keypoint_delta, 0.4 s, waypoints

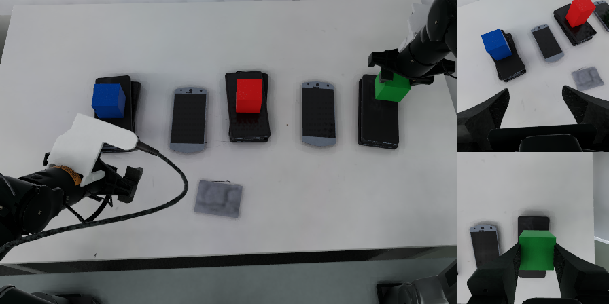R 328 639 433, 2 98 21, 99 1 -13, 48. L -190 610 238, 20 83 53, 94 0 -35, 93. Camera 728, 1 92 40, 100 -1 0

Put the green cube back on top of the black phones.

R492514480507501499498500501 L500500500504500498496500502
